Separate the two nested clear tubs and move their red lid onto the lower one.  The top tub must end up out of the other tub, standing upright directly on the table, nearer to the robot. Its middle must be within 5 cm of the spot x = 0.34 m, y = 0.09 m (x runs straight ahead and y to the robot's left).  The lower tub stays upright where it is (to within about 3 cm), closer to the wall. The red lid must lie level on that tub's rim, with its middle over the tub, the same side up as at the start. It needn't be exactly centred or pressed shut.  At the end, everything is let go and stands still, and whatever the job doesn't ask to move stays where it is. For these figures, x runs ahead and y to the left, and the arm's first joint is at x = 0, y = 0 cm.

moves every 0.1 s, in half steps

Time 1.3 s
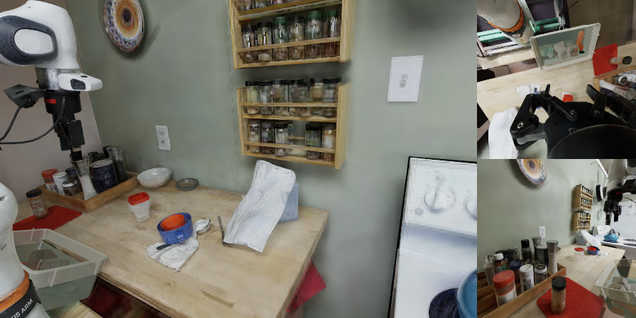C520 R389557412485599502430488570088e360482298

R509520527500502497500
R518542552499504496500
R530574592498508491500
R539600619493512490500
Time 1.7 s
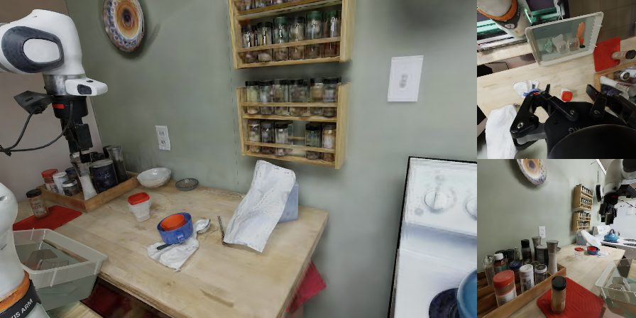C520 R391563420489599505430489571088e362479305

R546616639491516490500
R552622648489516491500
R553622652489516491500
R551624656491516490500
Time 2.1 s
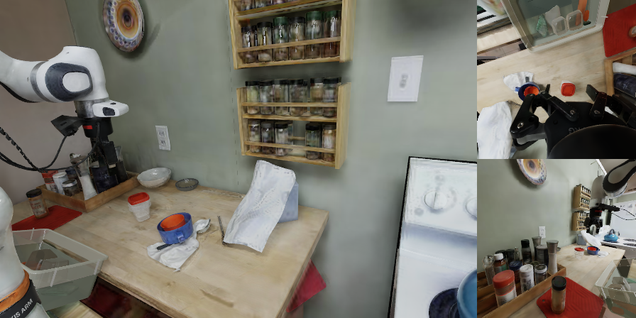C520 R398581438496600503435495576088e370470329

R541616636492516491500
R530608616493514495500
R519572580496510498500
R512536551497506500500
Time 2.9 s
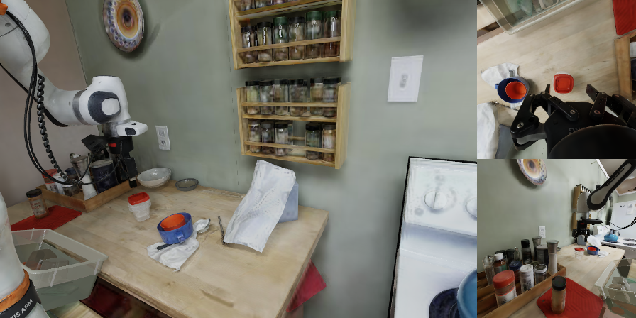C520 R402598454498600500439499579088e384469356

R507490507
R508492506
R508492506
R507492505
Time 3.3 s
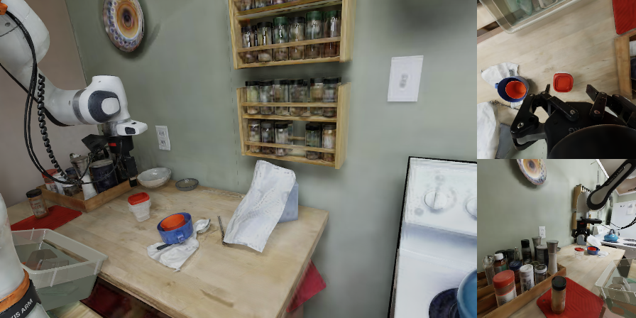C520 R402597455499600501439499579088e384469356

R506494503
R506494503
R507494502
R507494502
R507496502
R504496502
R504496502
R504496502
R504496502
R504494502
R504496502
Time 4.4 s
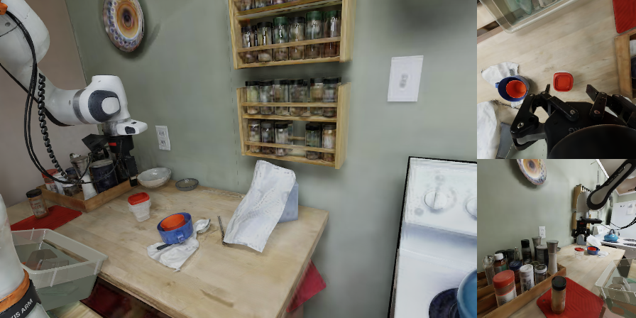C520 R403597455500600501440499580088e384469356

R503496500
R503498500
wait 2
R510526502
R518554505497502500500
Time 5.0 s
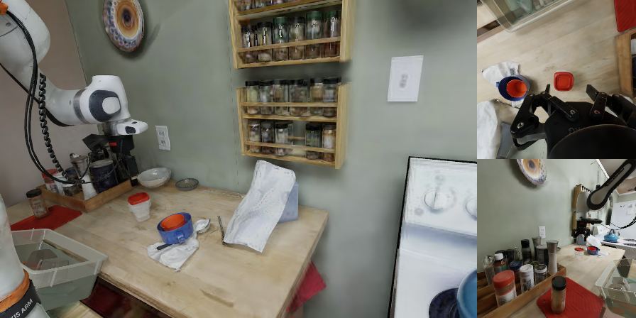C520 R403598455500600500440500580088e384469357

R520560506
R514572509
R509572510
R505566509
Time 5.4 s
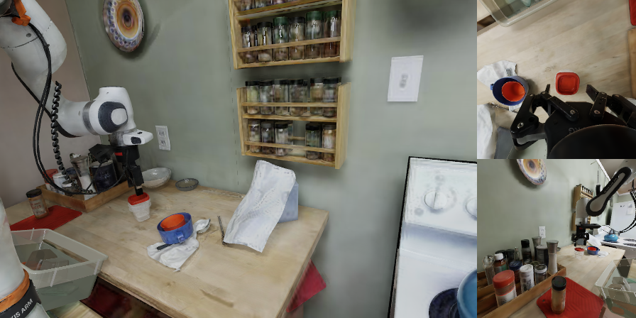C520 R406607455500600499440501580088e389471363

R504558507501502501500
R504548504
R504538504
R504532504
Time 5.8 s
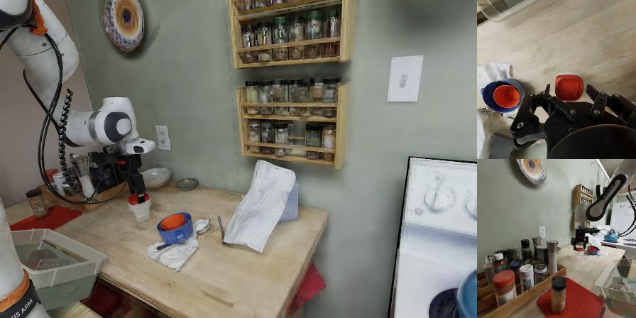C520 R406614456500600498441501581088e393473367

R504526504
R503526503
R503524503
R503526503
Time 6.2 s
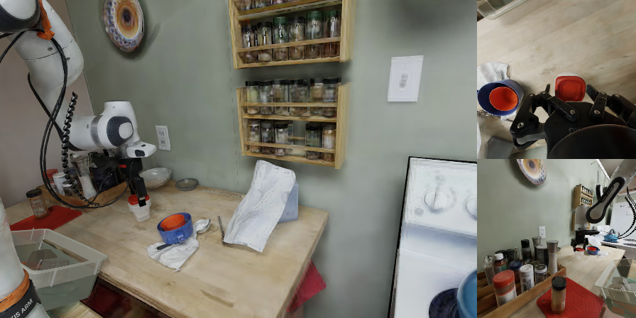C520 R406617456500600499441501581088e394474369

R503520503
R501514501
R501510501
R503506503
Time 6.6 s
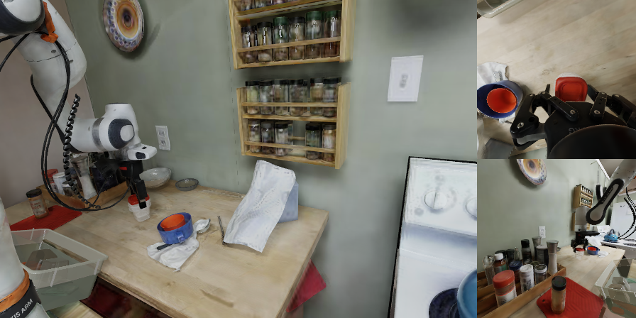C520 R406618456499600499441501581088e395474370

R503504503
R503504503
R503504503
R503504503
R503504503
R500506503
R497506500
R494504500
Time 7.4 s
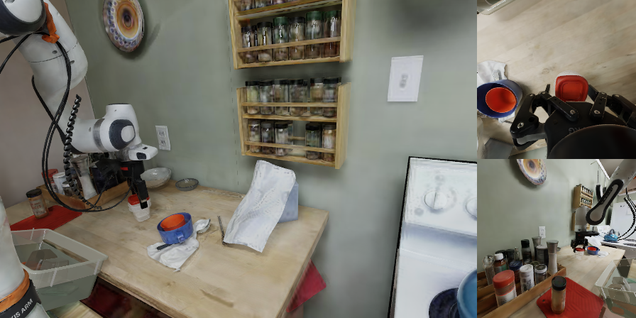C520 R407619456500600499441500581088e395474371

R496502498
hold
hold
hold
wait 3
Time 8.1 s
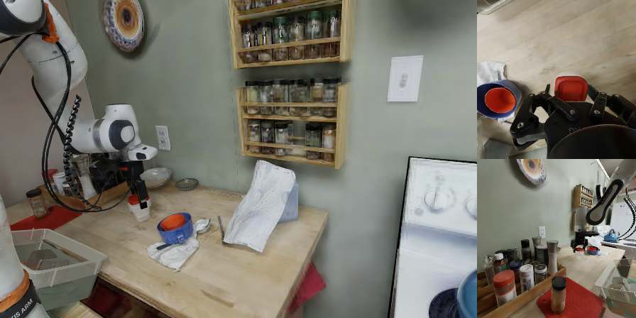C520 R406619456500600499441500581088e395474371

hold
hold
hold
R500500497501500499482
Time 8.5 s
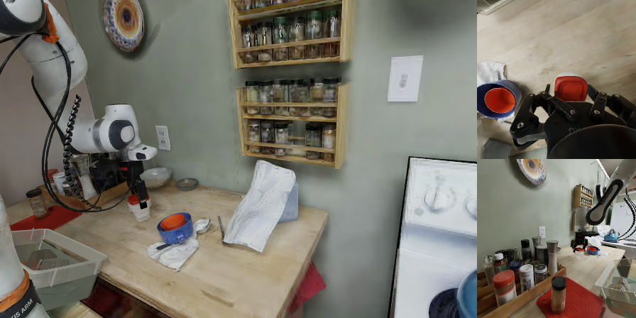C520 R406619456500600500441500581087e395474371

R500500497501500499482
R500500497500500500485
R500498497500500500495
hold
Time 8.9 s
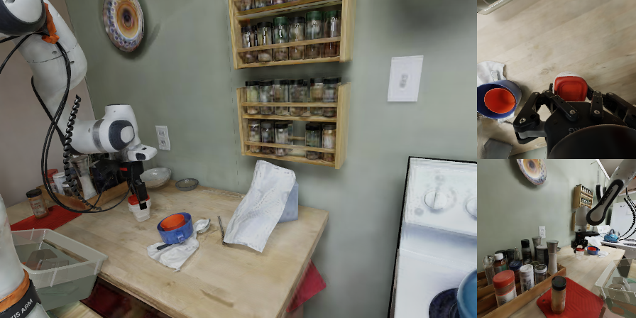C520 R406619456500600500441500581075e395474371

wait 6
R499488493
R498476489
R498446489
R498418489
R496394493
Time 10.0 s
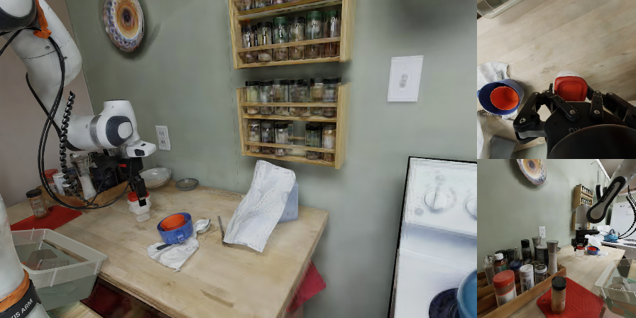C520 R407614456500600501442500582075e392473367

R496382496
R493408495
R493440498
R490470498496496504490
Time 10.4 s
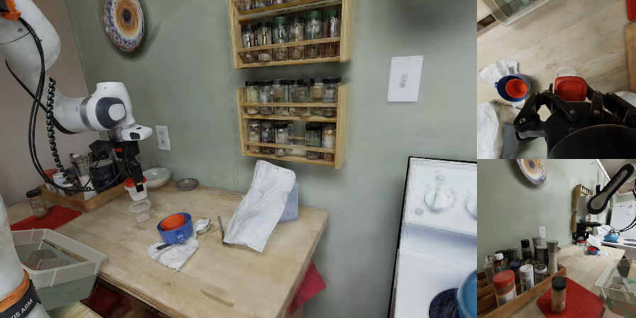C520 R407601456503600502443500582075e387470359

R490490498497496506490
R489496500495496507490
R490496501497496506490
R490496501497496506490
R490496501497496506490
R490496501497496506490
R490496501497496506490
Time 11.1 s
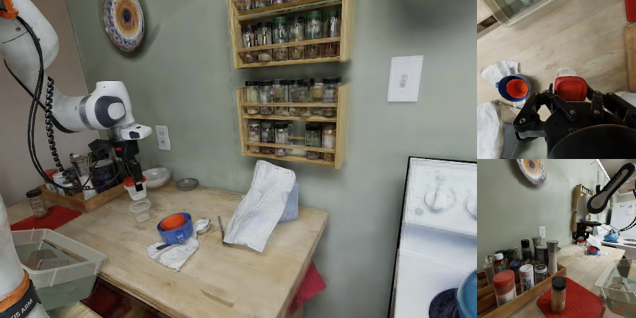C520 R407601455502600501442500582075e386469358

R493496501497496506490
R496494504
R500494506
R501494504
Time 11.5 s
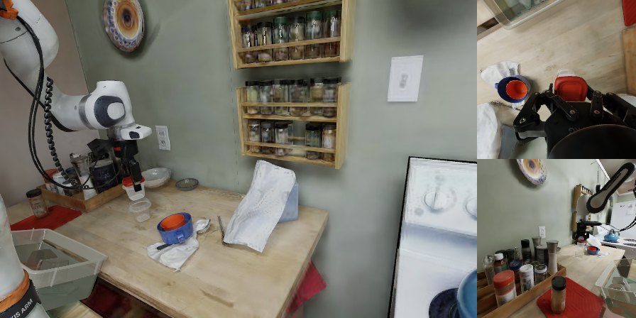C520 R406601455500600500441500581075e386469358

R501496504
R501496504
R503496506
R503496506
R504496504
R504496504
R504496504
R504498478
R504500451
R505504408
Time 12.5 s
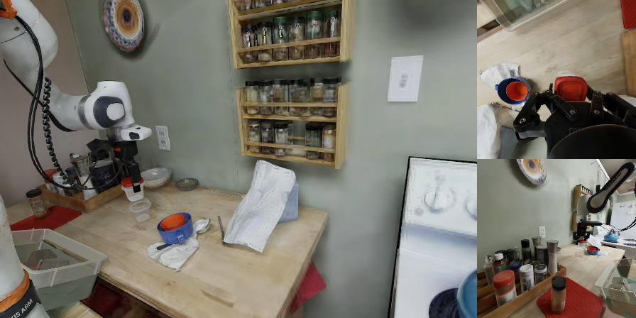C520 R405602453498600499441500581075e385469357

R507508371
R509518350
R512526345505500493490
R511560376506500492490
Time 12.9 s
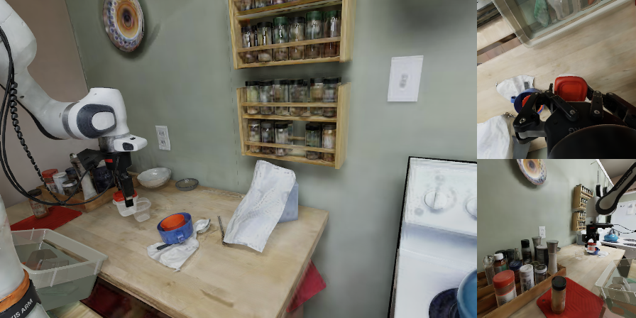C520 R405606434497600497441501581075e380468348

R508592408507500493490
R505596446507500496490
R501592475
R503570494
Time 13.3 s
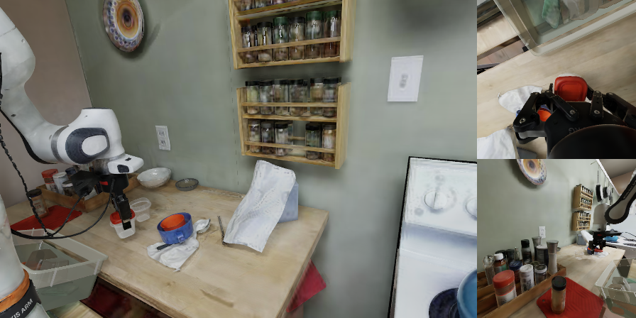C520 R405618424499600499441500581075e380468349

R504552504
R508536506
R508522506
R507514507
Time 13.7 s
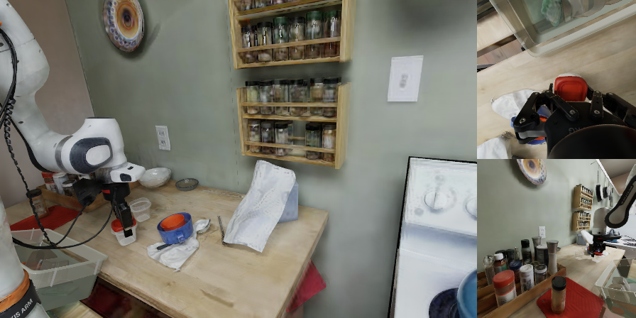C520 R405623423498600499441500580075e384469354

R508508509
R508506509503502494514
R507506507502502496513
R507506507502502496513
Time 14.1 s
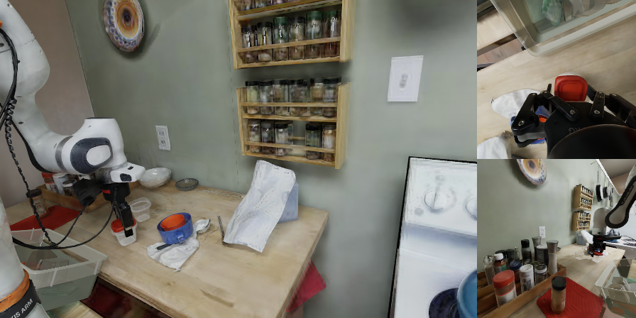C520 R406623423498600499440500580085e384469354

R505506509502502496506
R505506509
R505506509
R505506509
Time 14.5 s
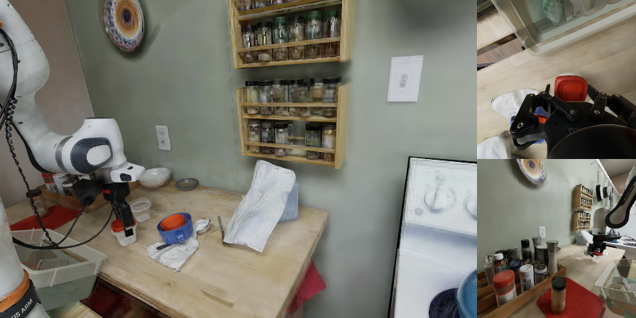C520 R406623424499600499440500580088e384469355

R505506509
R504506507
R503504506
R501504504
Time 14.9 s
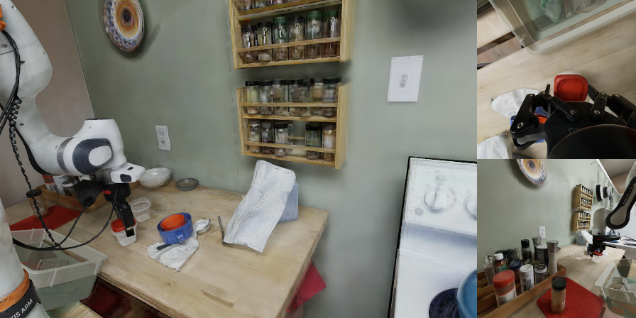C520 R406624424500600499441501581088e385469355

R500480497
R498458491
R496458490
R495462488
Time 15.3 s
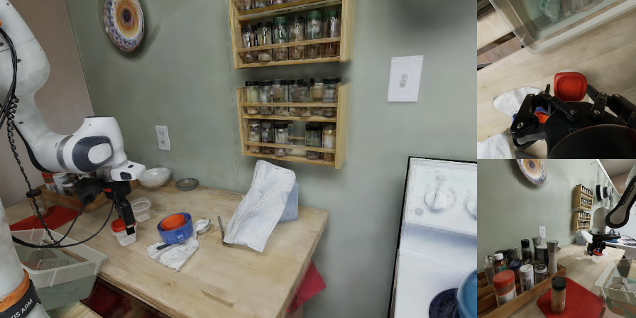C520 R407621425501600500442501582088e384468354

R492472488
R491480487
R492486488
R492492488
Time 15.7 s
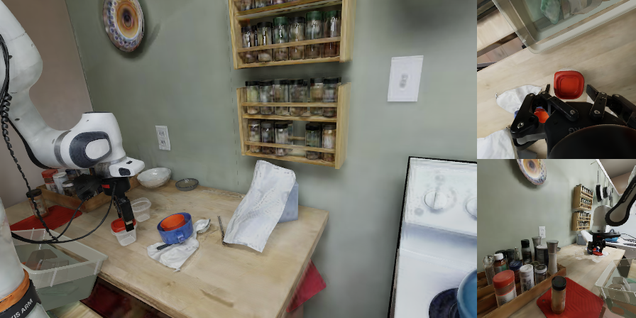C520 R407619425501600500442501581088e382468351

R493494487
R493494487
R493494487
R493494487
R493494487
R493494487
R496494490
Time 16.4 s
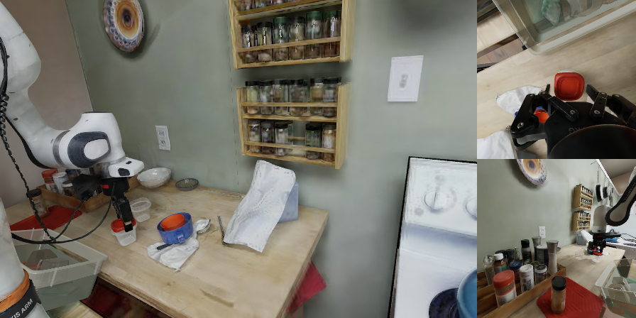C520 R406619424500600499441501581088e381468351

R499494493
R500496497
hold
hold
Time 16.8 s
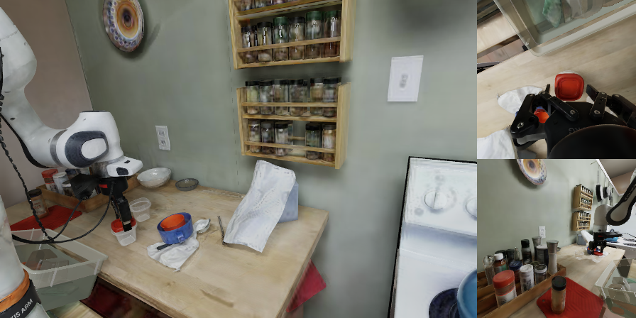C520 R406618423500600500441501581088e380468349

hold
hold
R501502499501502501467
R501502499501500501467
R501502499500500500469
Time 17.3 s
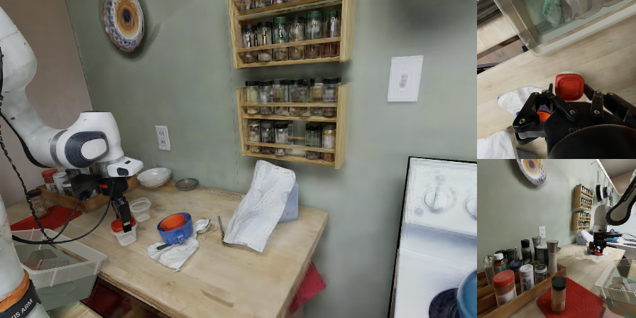C520 R406618423500600500441500581073e380468349

R501500501500500500479
R501500501500500500484
R501500501500500500484
R501500501500500500484
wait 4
R499488499
R499476496
